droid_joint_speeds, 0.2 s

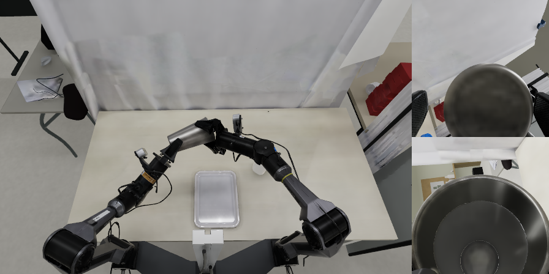R joints 26 84 -66 88 33 -3, 337 0 373, 47 86 -19, -15 -14 -98, 82. L joints -25 74 -26 19 -62 -80, 301 86 364, 71 -65 27, -47 -15 87, 99. Camera -104 -16 1066, 52 1 -85, -2 -100 -2

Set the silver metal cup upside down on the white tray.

[0.00, 0.00, 0.00, 0.00, 0.00, 0.00, 0.34, 0.01, 0.00, 0.00, 0.01, 0.00, -0.01, 0.00]
